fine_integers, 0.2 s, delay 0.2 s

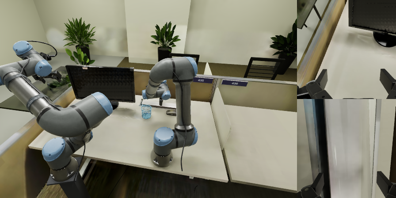R 583 -432 39, 31 -11 -95, 90 -31 32, 87. L 377 369 429, 49 0 -87, 0 -100 -1, 88. Camera -603 -123 921, 81 -12 -57, -15 -99 0
58296,-43155,3856,23264,16622,2743,8731,37734,36881,42940,-30342,82,-7900,8759

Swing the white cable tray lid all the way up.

58563,-43214,3042,23266,16623,2733,8759,37734,36881,42943,-30342,81,-7901,8760
